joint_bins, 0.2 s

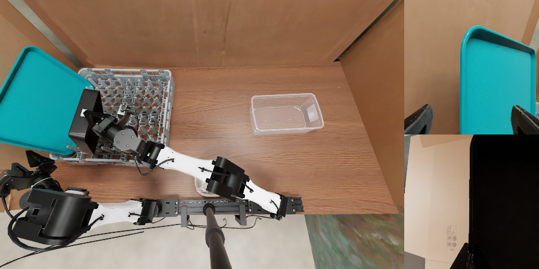R joints 69 143 123 32 13 97, 305 397 335, 55 79 25, 1 30 -95, 3. L joints 79 106 37 83 37 -22, 185 664 241, 74 64 19, 61 -76 22, 63. Camera 70 36 790, 33 0 -95, -2 -100 -1

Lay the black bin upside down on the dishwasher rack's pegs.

127 126 110 145 128 129 0 128 128 128 128 128 128 174
